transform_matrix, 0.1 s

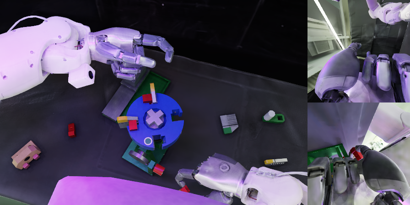R 261 -61 98, -34 48 -81, -79 -61 -3, 15, tips -42 -81 196, -38 -103 196, -21 -75 99, -2 -79 92, 15 -87 82. L 453 59 361, -50 -85 19, 67 -52 -53, 36, tips -48 75 198, -47 122 200, -20 75 102, 0 77 96, 19 83 84. Camera 187 3 796, 38 9 -92, 24 -97 0
right matrix: 0.513 -0.788 -0.341 0.261 -0.625 -0.615 0.481 -0.061 -0.589 -0.034 -0.808 0.098; gripper: 0.015; thumb: -0.042 -0.081 0.196; index: -0.038 -0.103 0.196; middle: -0.021 -0.075 0.099; ring: -0.002 -0.079 0.092; little: 0.015 -0.087 0.082
left matrix: -0.545 0.672 -0.501 0.453 0.142 -0.515 -0.845 0.059 -0.826 -0.532 0.186 0.361; gripper: 0.036; thumb: -0.048 0.075 0.198; index: -0.047 0.122 0.200; middle: -0.020 0.075 0.102; ring: 0.000 0.077 0.096; little: 0.019 0.083 0.084

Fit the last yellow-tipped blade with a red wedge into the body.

right matrix: 0.503 -0.798 -0.333 0.268 -0.628 -0.602 0.493 -0.060 -0.594 -0.039 -0.804 0.110; gripper: 0.000
left matrix: -0.518 0.700 -0.492 0.453 0.147 -0.494 -0.857 0.059 -0.843 -0.516 0.153 0.361; gripper: 0.037; ring: 0.000 0.077 0.095
